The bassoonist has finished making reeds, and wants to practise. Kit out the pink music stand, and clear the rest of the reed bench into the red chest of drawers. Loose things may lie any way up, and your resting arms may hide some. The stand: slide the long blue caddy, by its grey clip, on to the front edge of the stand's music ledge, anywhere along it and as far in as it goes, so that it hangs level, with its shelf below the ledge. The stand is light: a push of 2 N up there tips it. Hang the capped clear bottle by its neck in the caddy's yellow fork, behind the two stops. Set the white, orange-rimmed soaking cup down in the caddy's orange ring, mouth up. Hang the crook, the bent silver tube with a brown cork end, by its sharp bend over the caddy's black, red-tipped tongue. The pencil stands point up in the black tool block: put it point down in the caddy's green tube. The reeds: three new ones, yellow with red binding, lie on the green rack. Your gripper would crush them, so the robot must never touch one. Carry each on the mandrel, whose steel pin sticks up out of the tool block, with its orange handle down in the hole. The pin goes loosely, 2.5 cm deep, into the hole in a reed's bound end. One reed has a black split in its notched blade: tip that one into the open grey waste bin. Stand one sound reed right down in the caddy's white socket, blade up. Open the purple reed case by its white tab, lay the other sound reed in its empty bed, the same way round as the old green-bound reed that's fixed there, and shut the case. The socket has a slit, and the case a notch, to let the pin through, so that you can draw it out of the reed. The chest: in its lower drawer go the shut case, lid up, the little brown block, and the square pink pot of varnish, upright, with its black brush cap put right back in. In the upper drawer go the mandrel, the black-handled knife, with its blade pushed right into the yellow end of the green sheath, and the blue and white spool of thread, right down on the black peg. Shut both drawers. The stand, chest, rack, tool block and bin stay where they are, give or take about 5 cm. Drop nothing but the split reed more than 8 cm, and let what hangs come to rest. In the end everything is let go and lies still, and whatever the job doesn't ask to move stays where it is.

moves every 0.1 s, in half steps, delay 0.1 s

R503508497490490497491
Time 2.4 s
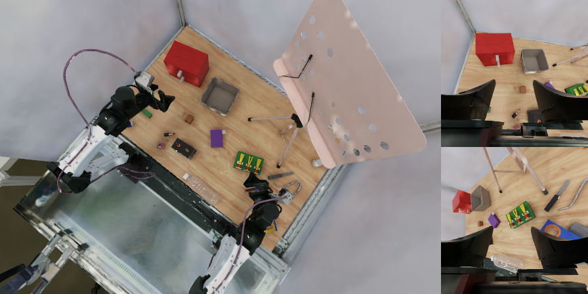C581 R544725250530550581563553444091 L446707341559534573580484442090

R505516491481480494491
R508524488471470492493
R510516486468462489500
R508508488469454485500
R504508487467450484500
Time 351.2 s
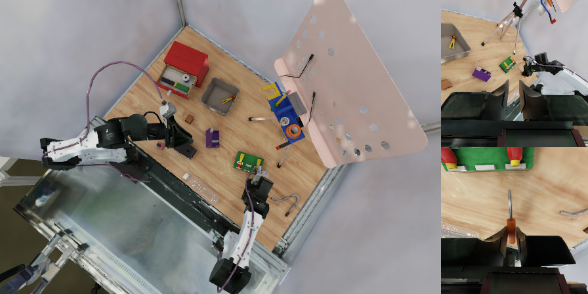C581 R536761233501597526595507470018 L477688287595529514529440426021

R526498518498498487490
R527496521498498487490
R528494525500498487490
R528490525501498488490
R525488522502498486490
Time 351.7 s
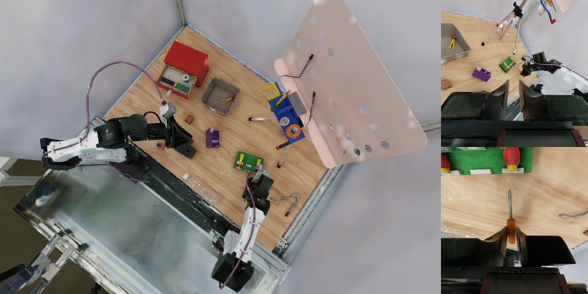C581 R537763234501597524595507470018 L477688287595529514529440426021

R522488517501498488490
R521490514501498488490
R521490513500498487490
R521490513500498487490
R519490512500498487490
R519490512501498488490
R519488512501498488490
R519488512501498488490
R519490512500498487490
R519490512501498488490
R519488512501498488490
R519488512501498488490
R519488512500498487490
R519490512500498487490
R519490512500498487490
R519488512501498488490
R519488512501498488490
R519488512501498488490
R519490512501498490490
R519490512501498488490
R518490511501498490490
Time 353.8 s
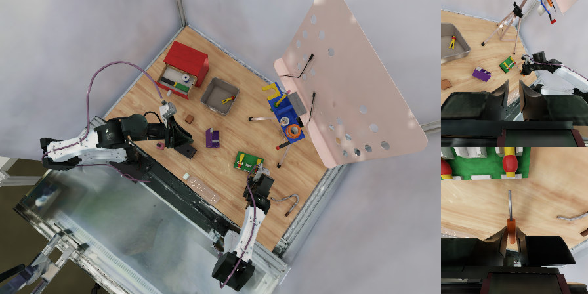C581 R538763236502597525595506470018 L477688287595529514529440426021

R516492509499498489490
R514492508498498491490
R514492508500498492490
R512494508500498492490
R510494507498498493490
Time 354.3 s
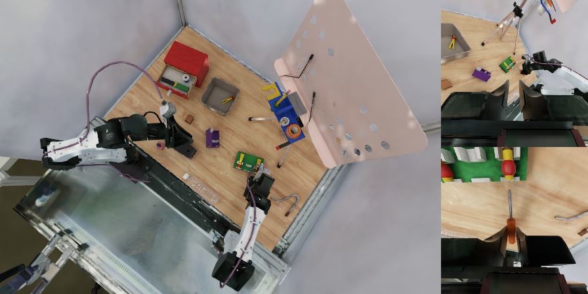C581 R539762236503597525595505470018 L477688287595529514529440426021

R510494507498498493490
R512494510498498493490
R511494512498498493490
R513496514498498493490
R512496516498498493490
R511494518500498492490
R511494520500498492490
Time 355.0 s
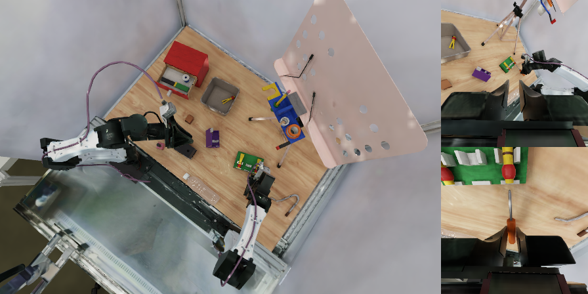C581 R539763237503597525595505470018 L477688287595529514529440426021

R513494520500498492490
R513494520500498492490
R514494523500500492490
R515494525500500492490
R515492525500500494490
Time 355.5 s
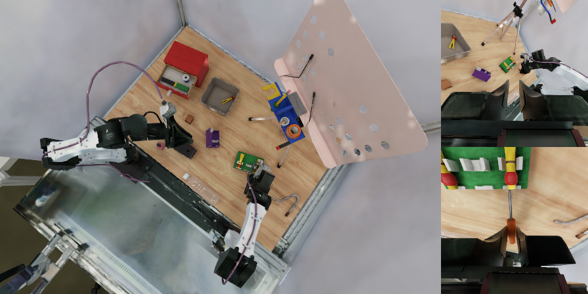C581 R539763239503597525596504471018 L477688287595529514529440426021

R515494525500500494490
R515494525500500494490
R514494525502500494490
R513494527502500494490
R513496527502500494490
